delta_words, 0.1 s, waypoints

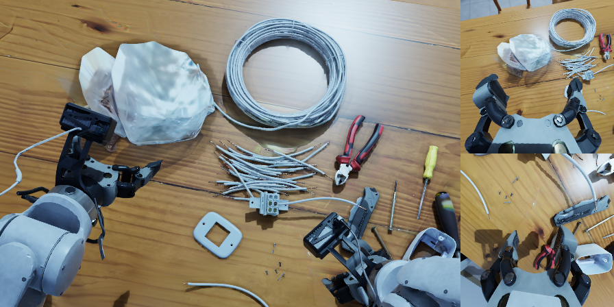R 193 966 137, -28 91 30, 75 1 66, 73. L -173 821 302, 26 58 77, 94 1 -33, 120. Camera 1029, 0 94 34, 100 0 0

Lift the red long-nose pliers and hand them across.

R right 10 near 5 tipaway 1 cw 1 open 1
